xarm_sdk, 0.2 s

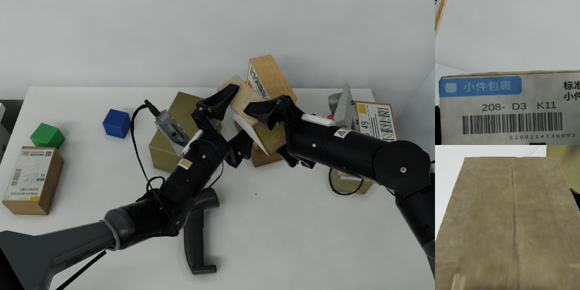R 323 -97 320, 61 67 -43, -12 -45 -88, 74. L 376 -69 294, 77 -60 21, 11 46 88, 93. Camera -19 -9 779, 55 -3 -83, -1 -100 3
right.set_servo_cartesian([323.2, -96.7, 320.2, -115.8, -11.3, -36.7])
right.set_gripper_position(668)
left.set_servo_cartesian([375.6, -69.5, 294.3, 76.4, 24.9, 46.4])
left.set_gripper_position(841)

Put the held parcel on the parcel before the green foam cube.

right.set_servo_cartesian([323.1, -96.6, 320.0, -115.8, -11.2, -36.7])
right.set_gripper_position(293)
left.set_servo_cartesian([374.5, -68.4, 298.2, 75.6, 24.8, 46.1])
left.set_gripper_position(847)
